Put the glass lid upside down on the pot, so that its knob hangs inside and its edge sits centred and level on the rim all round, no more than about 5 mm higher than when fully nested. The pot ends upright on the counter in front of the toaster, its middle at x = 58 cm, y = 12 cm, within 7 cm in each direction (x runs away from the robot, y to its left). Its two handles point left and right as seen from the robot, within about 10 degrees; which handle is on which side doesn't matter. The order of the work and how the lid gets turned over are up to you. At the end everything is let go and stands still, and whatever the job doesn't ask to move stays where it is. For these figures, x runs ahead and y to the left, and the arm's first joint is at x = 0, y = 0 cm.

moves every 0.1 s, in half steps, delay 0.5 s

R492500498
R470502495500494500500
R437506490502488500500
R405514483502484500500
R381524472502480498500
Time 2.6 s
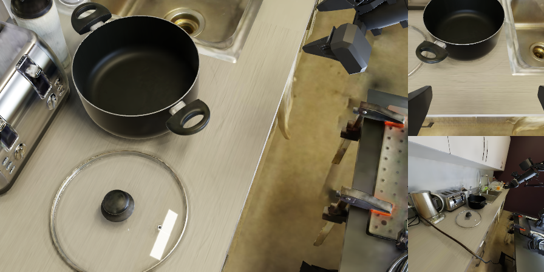C560 R538641383432566532540497592086

R364536459504478499500
R351550444504474499500
R344564426504472499500
R347578413504472501500
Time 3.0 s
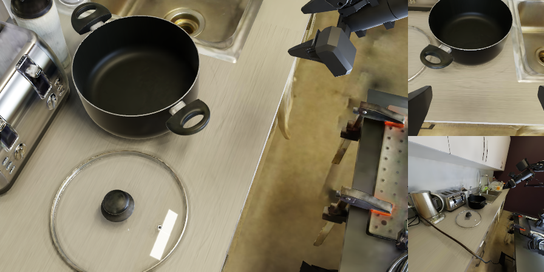C560 R527643381430566527533496594086

R358590401504472501500
R374600394504474501500
R392600394504476501500
R413596401504478501500
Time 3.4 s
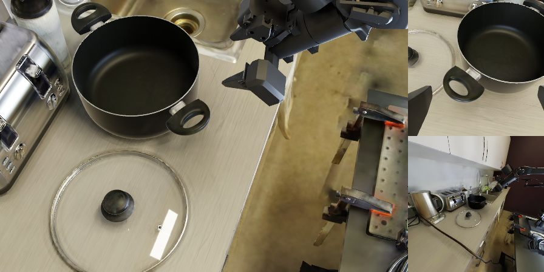C560 R497653370427566517516493598086

R433582413502482500500
R456564433502486500500
R474538459502492500500
R489514485
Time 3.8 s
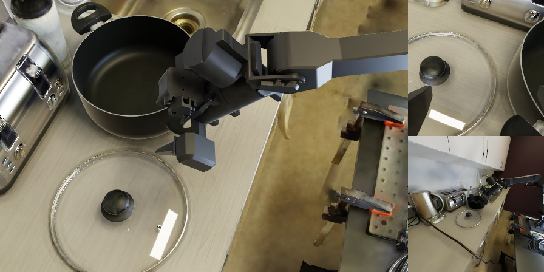C560 R472674347425566504497491600086

hold
hold
hold
hold
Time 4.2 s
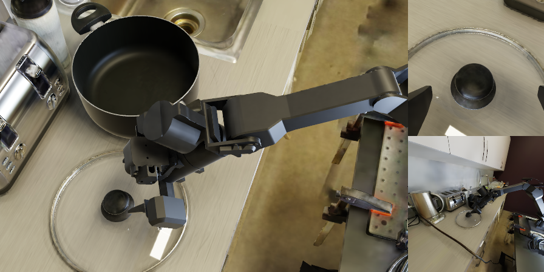C560 R462688333425566497487489599086

hold
hold
hold
hold
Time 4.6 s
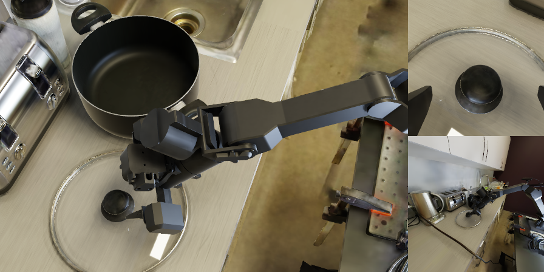C560 R462688333425566497487489599086

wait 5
R494510499500500500482
R486518497500500500482
R483524494500500500494
R482520496500500500508
R484520497
R486516499
R488514499
R488514497
R490512498
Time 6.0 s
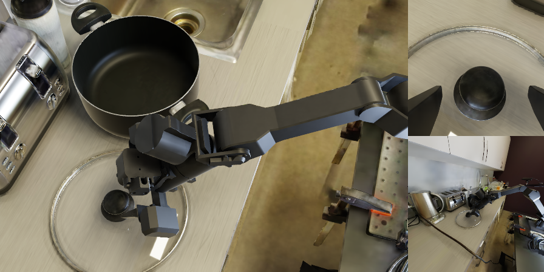C560 R459692332425566497487489599069

R493512496
R496506499500500500460
R498502500500500500460
R498498500500500502460
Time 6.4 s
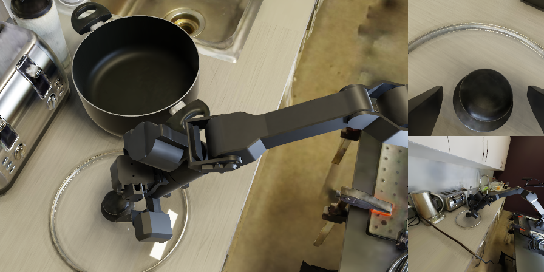C560 R457696332425566497487489598068

R500498500500500502460
R500500500500500500460
R500498500500500500460
R505474495
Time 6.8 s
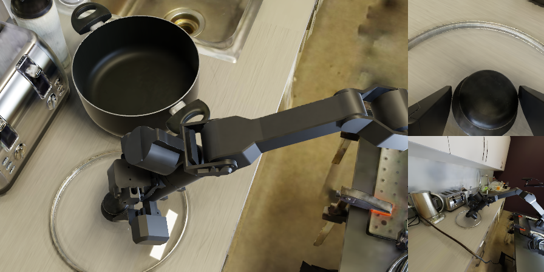C560 R456697332425567497487489598042

R511452488
R506460491
R499474496
R498486500
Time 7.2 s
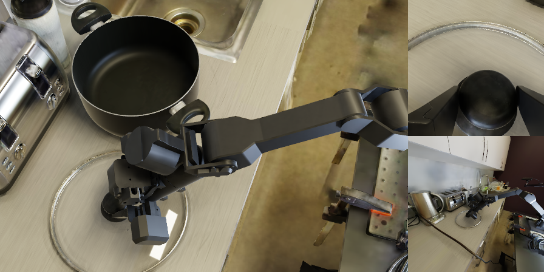C560 R456697331425566497487489598042

R500490502
R498488500
R498490500
R500494500
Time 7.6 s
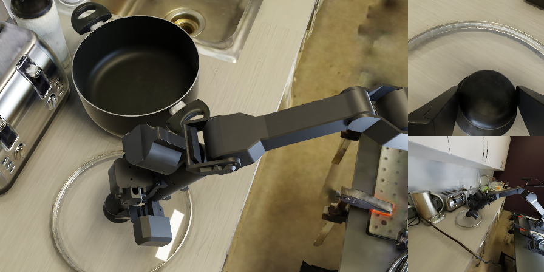C560 R457693330426567497486489598042

hold
hold
hold
hold
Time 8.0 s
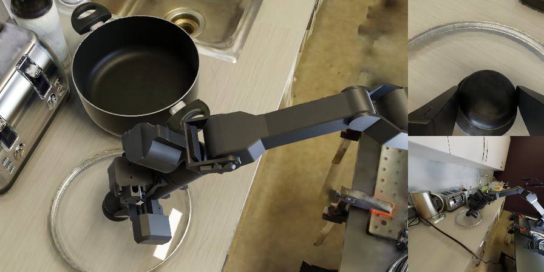C560 R457692330426567497486489598042

R503500495
R512500484500496500490
R526498467500492500490
R541500456500490500490
R553500446500488500490
R566502443500488500490
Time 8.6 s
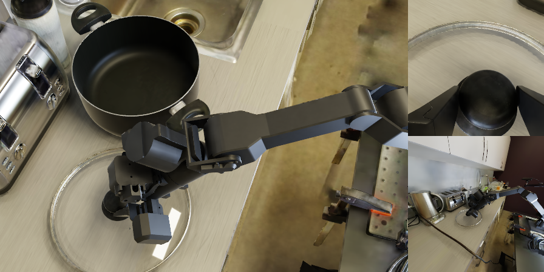C560 R457692330426567497486489598042

R576504443500486500490
R582508446500486500490
R582510453500486500490
R577510460500488500490
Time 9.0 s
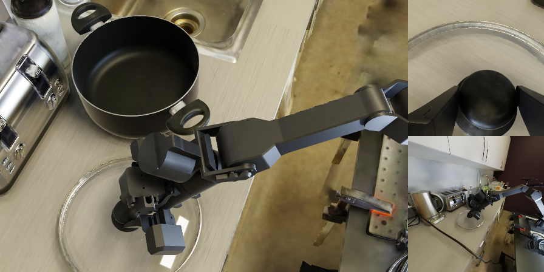C560 R465692322426567493481489598042

R569510468500488500490
R552508479500490500490
R533506489
R513502497
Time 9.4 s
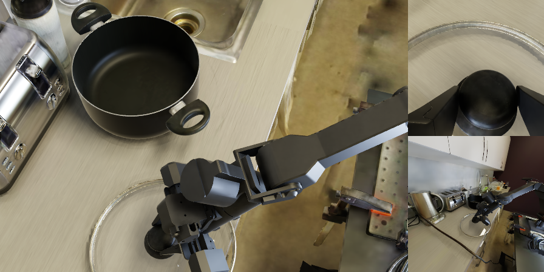C560 R481692310427567486472489595042

hold
hold
hold
hold
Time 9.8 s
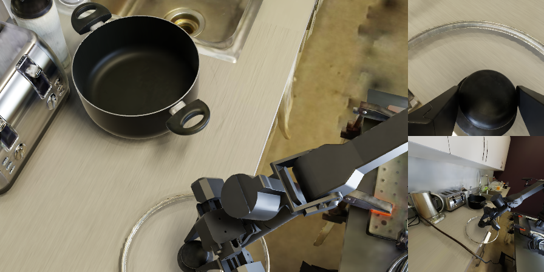C560 R492693305428567481465490593042

R500514500
R500526502
R500528500
R500516500500500500525
R498502500500500500525
R500502500500500500524
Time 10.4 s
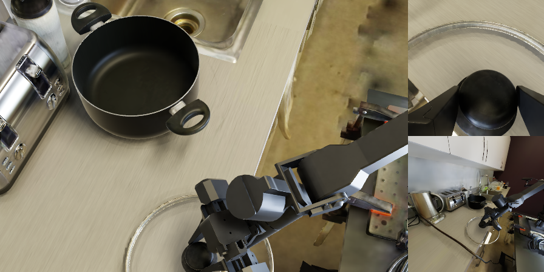C560 R492694305428566481465490593042

R502504500500500498506
R504510501
R502508500
R502506500
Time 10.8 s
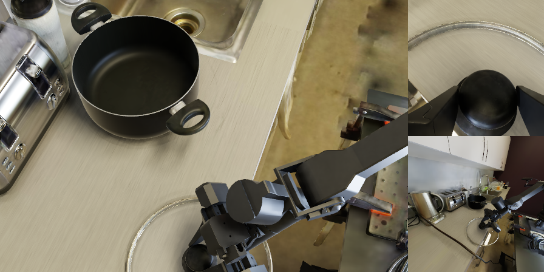C560 R492696305427565481466489593060

R500504500
R509466506
R517426514
R526410530
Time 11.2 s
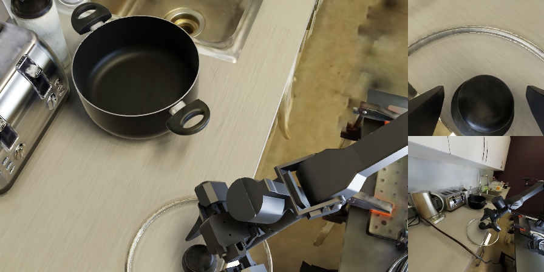C560 R492696305427566481466489593067

R530414539
R533418544
R535416545
R535416545
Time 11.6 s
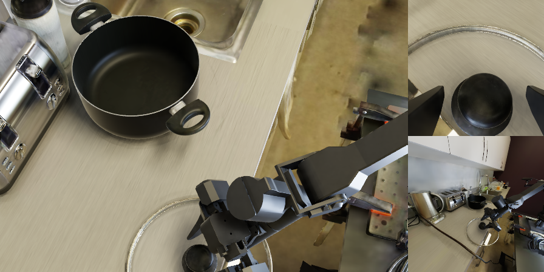C560 R494690307428566481466489593067

R535418545
R521450527
R507484508
hold
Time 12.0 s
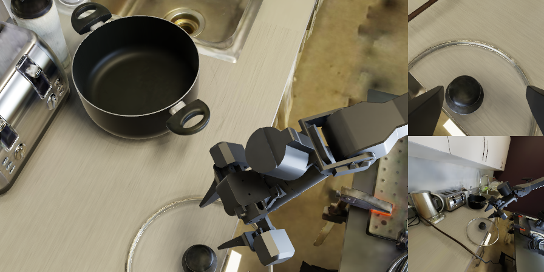C560 R500673315427566481466490593067

hold
hold
hold
R499500504
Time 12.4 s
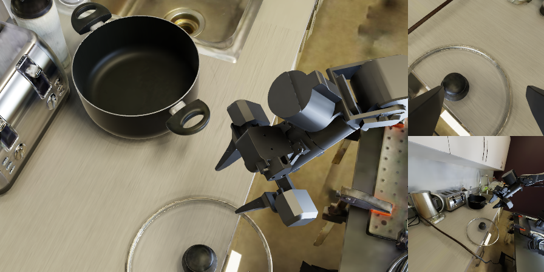C560 R504662320427566480466490593067

R495502511497508497500
R489502520493516494500
R483502529490524492500
R479504538484530488500
R477506548482538488500
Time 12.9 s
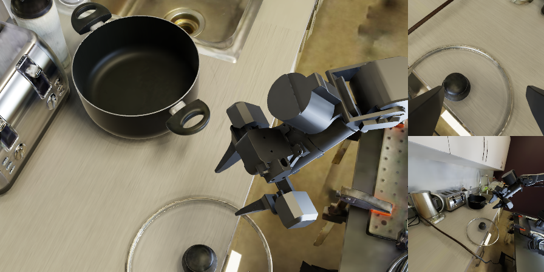C560 R504662321427566481466490593067

R475506556479544485500
R475508564477550485500
R476510570476554487500
R477510577474556486500
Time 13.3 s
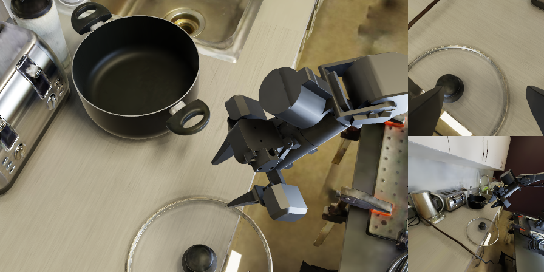C560 R501663326429569487479498598067

R480510582474560488500
R483510584474564488500
R488516583474566490500
R493514587475566492500
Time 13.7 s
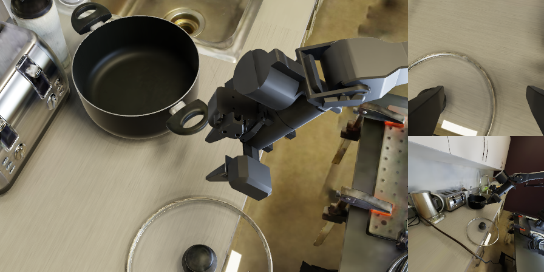C560 R496665340434575500514513598067

R497514587477564493500
R500514584479564495500
R502516582480562496500
R507514579482560498500
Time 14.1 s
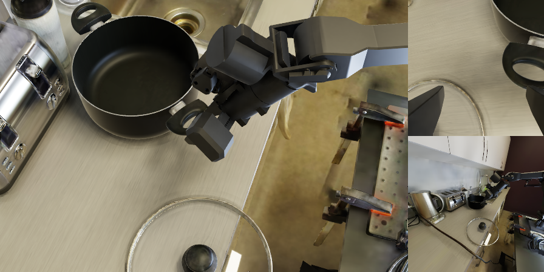C560 R494668358444582514556525579067

R511512572486556499500
R512512564488550499500
R512512556490544500500
R512510548491538502500
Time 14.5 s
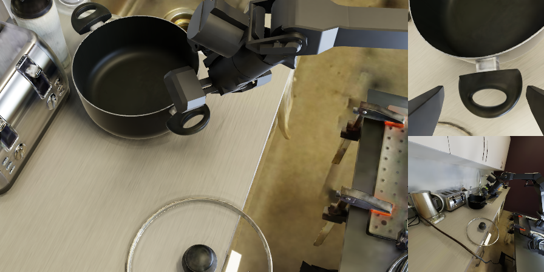C560 R495672376456586525585531543067

R510508539493532503500
R508506528496524501500
R505502515498514500500
R501502506
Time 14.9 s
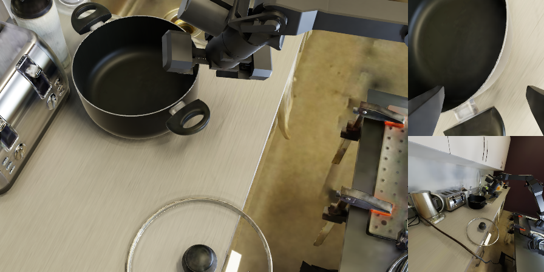C560 R498675389468589531595532507067

hold
hold
hold
hold
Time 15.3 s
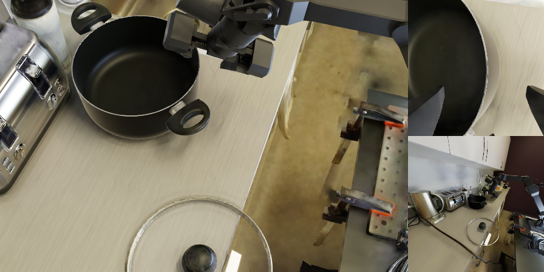C560 R500676396473590534594532490067

R495510503500500500485
R492520508500500502485
R491528512
R489528512500500500505
R492516507
R492520507500498498484
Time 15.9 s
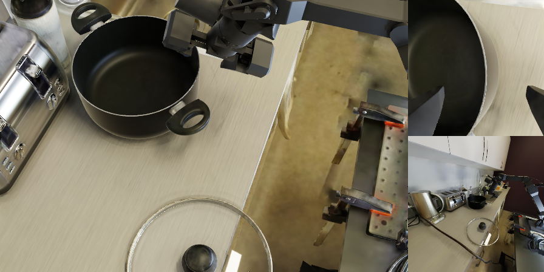C560 R500676396473590534594532489055

R490522508498498500485
R489524512
R489526512500500500506
R492520507
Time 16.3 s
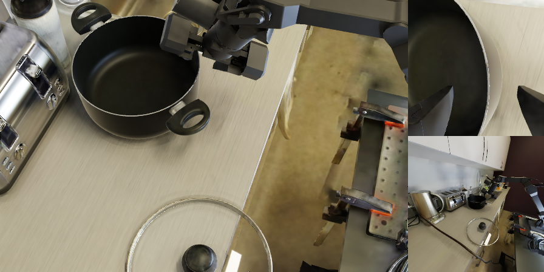C560 R498681398472590534594533489051

R498508502500500500464
R500502500500500500464
R500502498500500500479
R500500500500500500494
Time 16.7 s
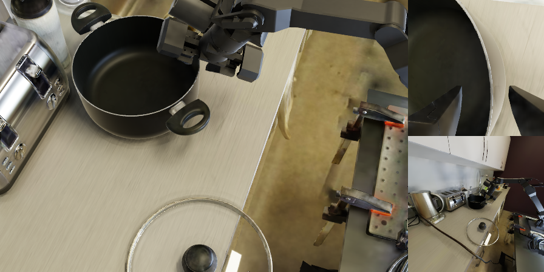C560 R496686400472590534594533489036

R500500500500500500494
R498500500500500500494
R505498489492502500494
R507498477485504503494
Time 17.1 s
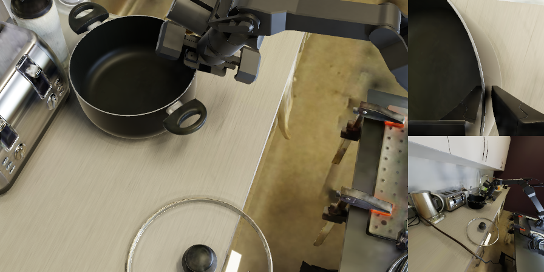C560 R496688400473590534594532490006

R510498472483504504494
R511496468481504504495
R507496479487502501495
R505496479487504501495
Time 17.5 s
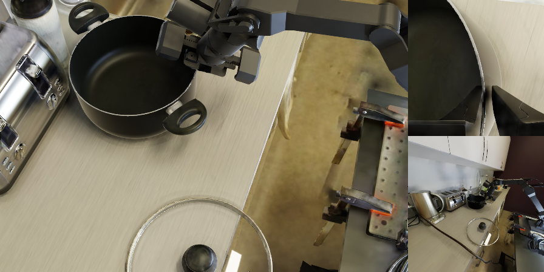C560 R496688400473590533594532489006

R506496475485504503495
R507496469483506504495
R509498469481506502495
R504496480489504502496
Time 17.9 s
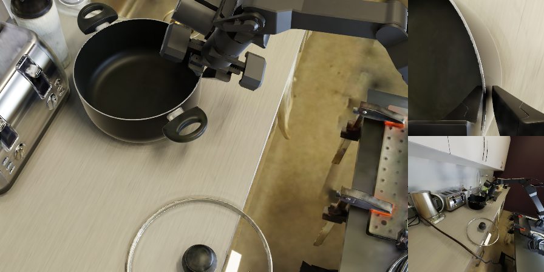C560 R499688394473593523593531482005

R506496483488504499496
R508496475484506497496
R507494469482508496496
R507494471484508497496
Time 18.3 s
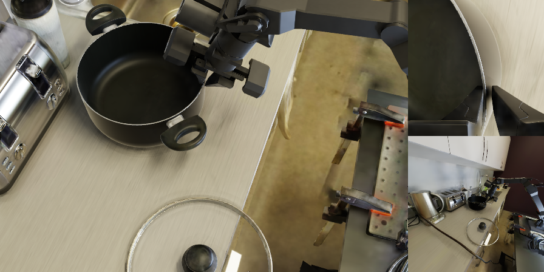C560 R500688388473595515592530475005

R506496473484508497496
R505496470484510497496
R505496468484510497497
R505496470486510499497
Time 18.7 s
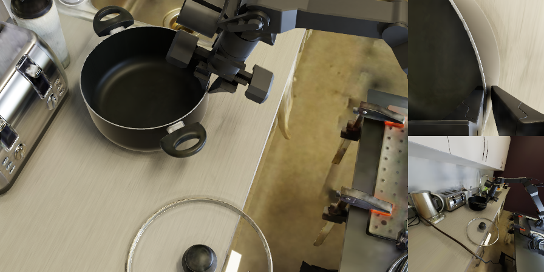C560 R502688384476597507592525469004

R503496470488512499497
R503496470488514497497
R503496468490514498498
R503494468490514498498
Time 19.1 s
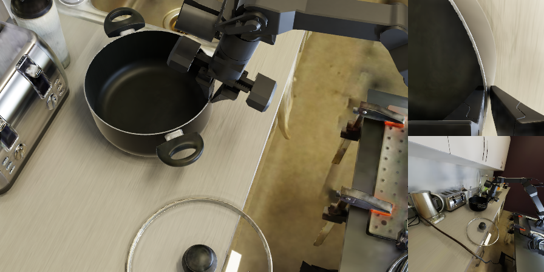C560 R504688377479598499590518460003

R502496474492512498498
R499496475492512500498
R498498473492514500498
R499496469490516500498
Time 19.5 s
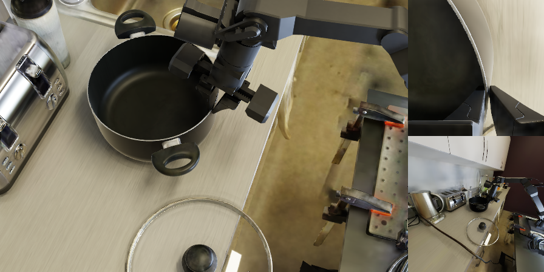C560 R505688371481598493586513451003

R497494469490516500498
R498494479492510500498
R496496481491510502498
R493496476491514502499
